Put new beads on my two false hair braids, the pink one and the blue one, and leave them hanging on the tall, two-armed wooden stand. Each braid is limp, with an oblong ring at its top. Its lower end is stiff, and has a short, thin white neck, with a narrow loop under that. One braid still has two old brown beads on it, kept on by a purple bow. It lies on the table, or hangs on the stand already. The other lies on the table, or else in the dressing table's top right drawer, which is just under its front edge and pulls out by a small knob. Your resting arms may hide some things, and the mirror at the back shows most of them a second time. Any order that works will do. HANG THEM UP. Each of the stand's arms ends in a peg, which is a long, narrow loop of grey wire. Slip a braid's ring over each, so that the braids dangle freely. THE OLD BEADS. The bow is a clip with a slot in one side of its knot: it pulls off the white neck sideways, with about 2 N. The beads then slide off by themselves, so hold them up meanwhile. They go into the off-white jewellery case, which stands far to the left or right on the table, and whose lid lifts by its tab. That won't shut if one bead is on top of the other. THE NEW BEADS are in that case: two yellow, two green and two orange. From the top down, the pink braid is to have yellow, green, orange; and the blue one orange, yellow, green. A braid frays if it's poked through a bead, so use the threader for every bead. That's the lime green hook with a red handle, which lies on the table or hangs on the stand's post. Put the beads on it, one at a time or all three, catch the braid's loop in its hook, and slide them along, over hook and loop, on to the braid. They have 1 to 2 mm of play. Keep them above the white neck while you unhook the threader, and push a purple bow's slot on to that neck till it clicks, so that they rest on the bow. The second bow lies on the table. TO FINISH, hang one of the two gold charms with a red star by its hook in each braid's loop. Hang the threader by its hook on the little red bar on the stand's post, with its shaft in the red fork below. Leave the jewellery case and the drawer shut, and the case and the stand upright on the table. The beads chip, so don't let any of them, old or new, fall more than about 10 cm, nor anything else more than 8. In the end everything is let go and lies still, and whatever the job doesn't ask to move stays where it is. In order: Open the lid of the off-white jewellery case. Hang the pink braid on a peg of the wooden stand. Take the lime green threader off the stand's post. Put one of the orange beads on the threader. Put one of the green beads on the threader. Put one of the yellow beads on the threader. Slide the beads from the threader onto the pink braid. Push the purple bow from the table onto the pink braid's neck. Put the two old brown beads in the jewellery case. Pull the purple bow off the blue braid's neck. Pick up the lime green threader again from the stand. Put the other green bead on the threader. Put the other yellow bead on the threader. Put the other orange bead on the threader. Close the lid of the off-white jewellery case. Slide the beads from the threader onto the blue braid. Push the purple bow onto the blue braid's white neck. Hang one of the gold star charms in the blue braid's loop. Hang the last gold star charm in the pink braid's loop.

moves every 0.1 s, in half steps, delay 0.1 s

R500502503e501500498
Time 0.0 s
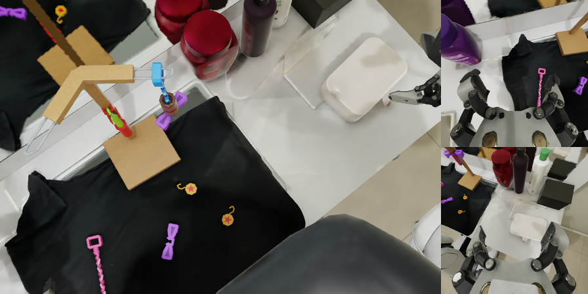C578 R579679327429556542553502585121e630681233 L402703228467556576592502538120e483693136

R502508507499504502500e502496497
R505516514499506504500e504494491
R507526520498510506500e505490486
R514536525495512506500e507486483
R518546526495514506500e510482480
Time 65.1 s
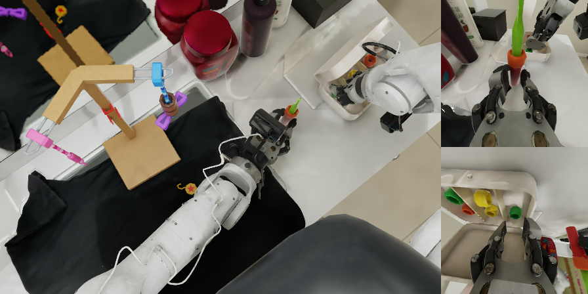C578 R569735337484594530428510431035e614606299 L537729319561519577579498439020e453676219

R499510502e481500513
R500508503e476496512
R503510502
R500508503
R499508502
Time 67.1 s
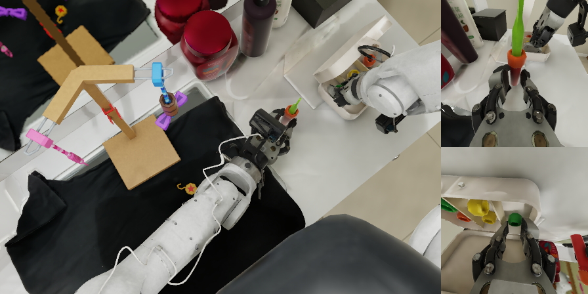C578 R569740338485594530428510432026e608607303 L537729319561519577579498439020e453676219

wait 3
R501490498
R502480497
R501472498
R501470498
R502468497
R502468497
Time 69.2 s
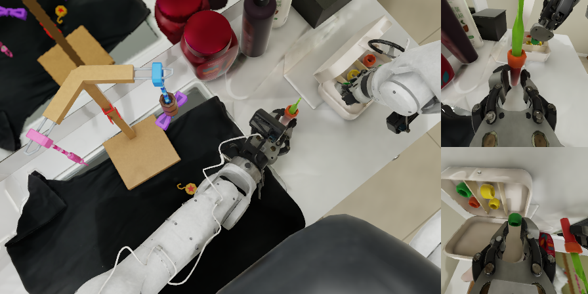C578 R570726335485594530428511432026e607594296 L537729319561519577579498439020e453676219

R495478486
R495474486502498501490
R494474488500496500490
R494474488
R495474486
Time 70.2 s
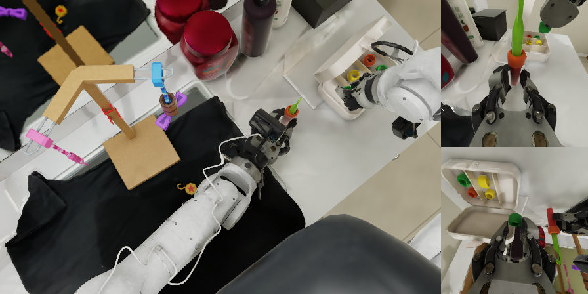C578 R567715328483594530430510429026e605584287 L537729319561519577579498439020e453676219

R485476489
R484476491502496501490
R482476491
R482476491500496503490
R482476491
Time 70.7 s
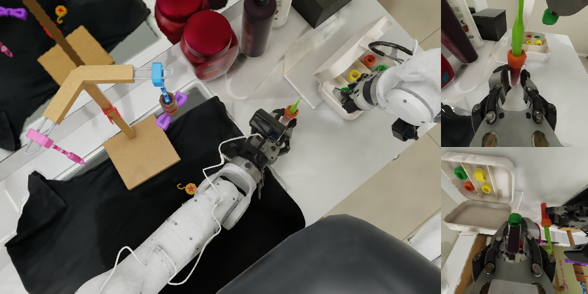C578 R563710325481594529432510427026e604580282 L537729319561519577579498439020e453676219

R486480492500496500490
R483478493
R480476493502496501490
R479476492
R482478491502496501490
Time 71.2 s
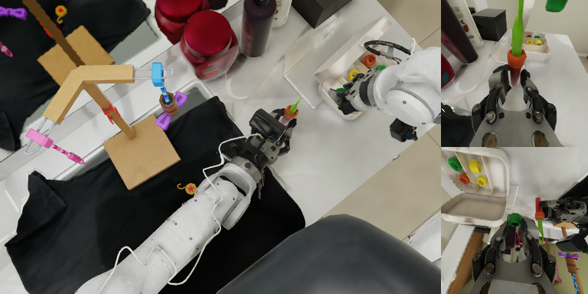C578 R559704323480594529435509425026e604577278 L537729319561519577579498439020e453676219

R483480493
R483480493500496500490
R480478493500496500490
R479476495502496501490
R479476492500494503490
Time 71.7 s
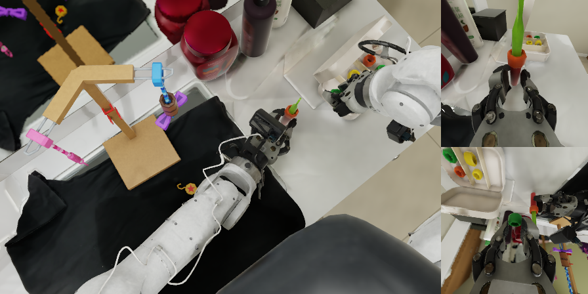C578 R555699321479594528437509423026e604575274 L537729319561519577579498439020e453676219

R483480493
R481482496
R479480495502496501490
R478478493502494501490
R478478493
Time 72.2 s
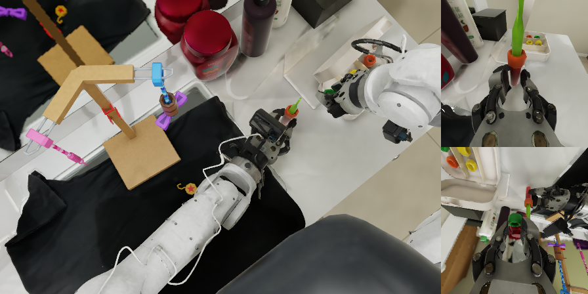C578 R550695319477593528439509421026e604573270 L537729319561519577579498439020e453676219

R481482496502496501490
R481486499
R481490499500496500490
R482492501
R485494504
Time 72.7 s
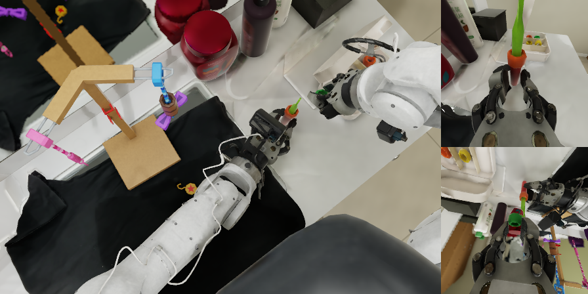C578 R545691318476593527442508419026e604573268 L537729319561519577579498439020e453676219

R488494503502498501490
R489494502
R489494502
R490494503
R492496504500498500490
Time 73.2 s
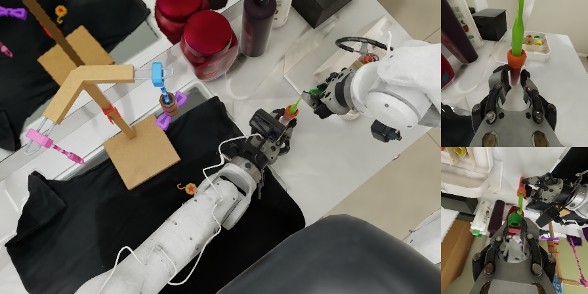C578 R542690317475593527442508419026e603572269 L537729319561519577579498439020e453676219

R492496504
R493498502
R493500502
R494500505
R494500505
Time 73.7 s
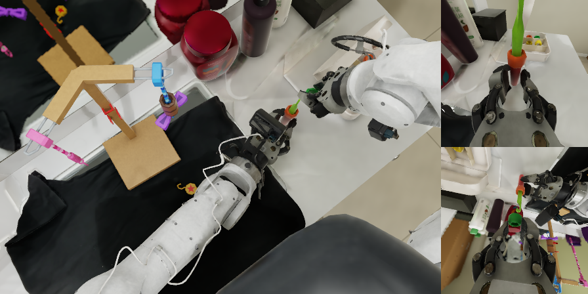C578 R541689318475593527443508418026e602572270 L537729319561519577579498439020e453676219

R492500504500498500490
R490500503
R489500505
R491502506
R492502504
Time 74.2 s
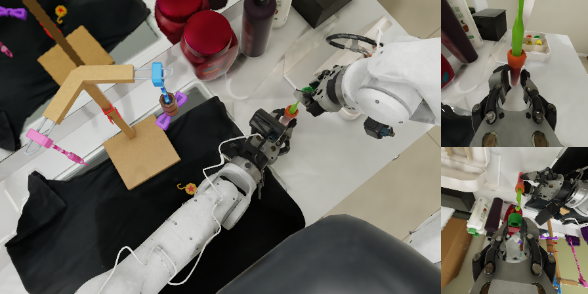C578 R539689318474593526444508417026e601573271 L537729319561519577579498439020e453676219

R493500502
R495500504
R498500503
hold
hold
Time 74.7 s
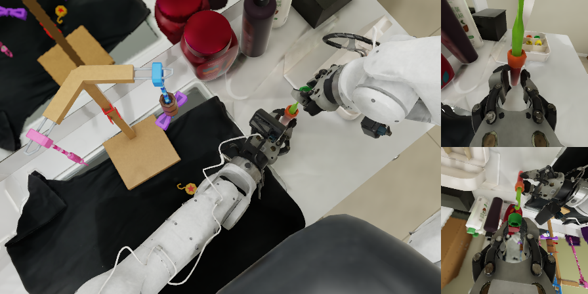C578 R538689319474593526444508417026e600573273 L537729319561519577579498439020e453676219

hold
R499508502500498500490
R497518500498498496490
R497526500
R496530499
R496530499
R498518499
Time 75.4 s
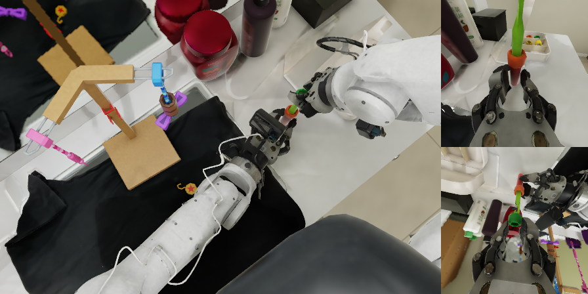C578 R537694319476594526445508417026e598574277 L537729319561519577579498439020e453676219

R500516500
R499520502
R498522499
R498520499
R499516502
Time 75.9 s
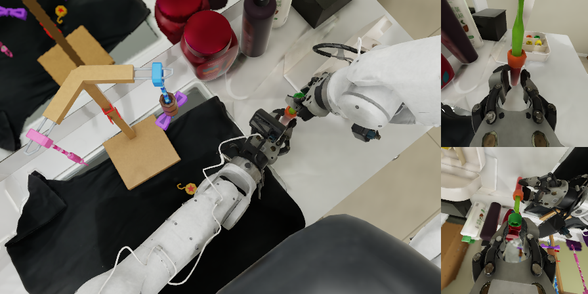C578 R537699319476594525445508417026e596576282 L537729319561519577579498439020e453676219

R500516500
R499514502
R498514499
R499512502
R500512500
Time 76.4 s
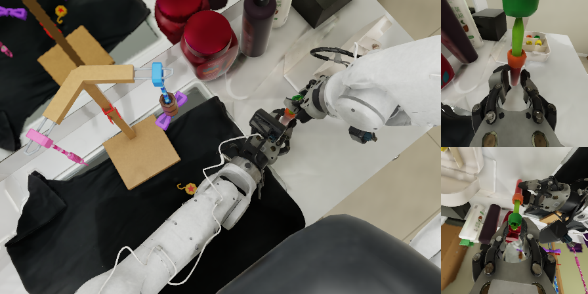C578 R537703319476594525445508417026e594578285 L537729319561519577579498439020e453676219

R499510502
R497508500
R499508502
R500508500
R500506500
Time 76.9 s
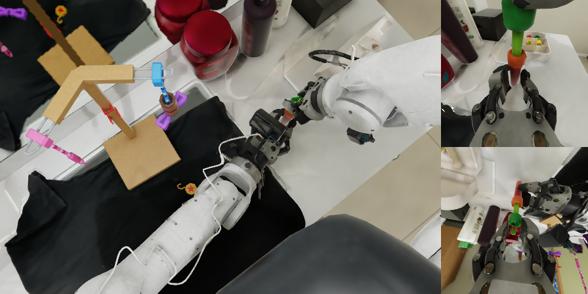C578 R536705319476594525445508417026e593579287 L537729319561519577579498439020e453676219

R500506500
R499508502
R499508502
R499508502
R499508502
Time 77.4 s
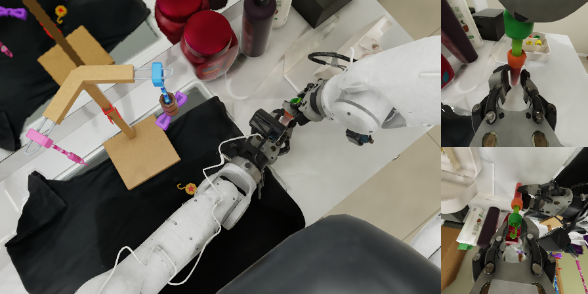C578 R537707319476594525445508417026e592581289 L537729319561519577579498439020e453676219

R499508502
R497506500
hold
hold
hold
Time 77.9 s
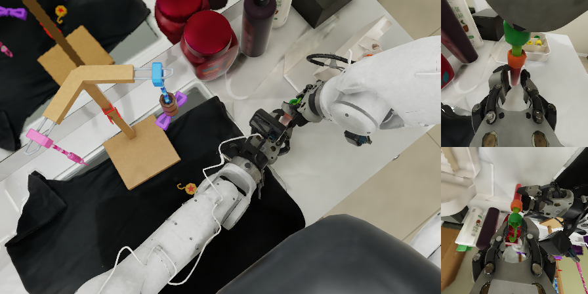C578 R536708319476594525445508417026e592581290 L537729319561519577579498439020e453676219

hold
R500500500498500499514
R500500500498500499509
R500500500500500500506
hold
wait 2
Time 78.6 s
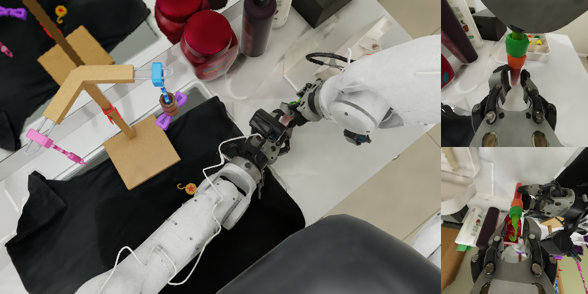C578 R536708319476594525445508417034e592581290 L537729319561519577579498439020e453676219

R503488500
R503476500
R500474503
R500472503
R499470502
R498466503
